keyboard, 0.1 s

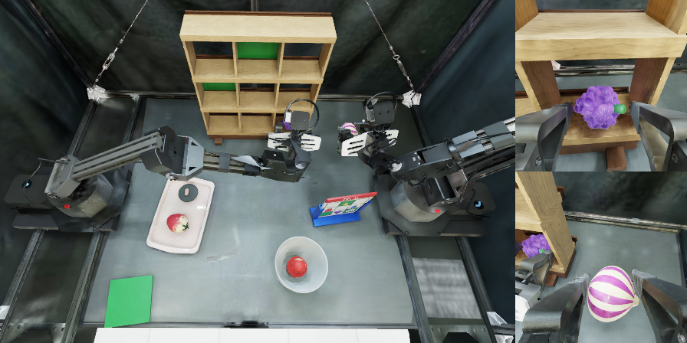R 270 578 438, -22 44 87, 97 0 25, 41. L 120 645 503, 8 31 95, 100 -1 -8, 60. Camera 723, 1 89 46, 100 -2 0

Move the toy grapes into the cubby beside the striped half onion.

R> x3 L> w2 x5
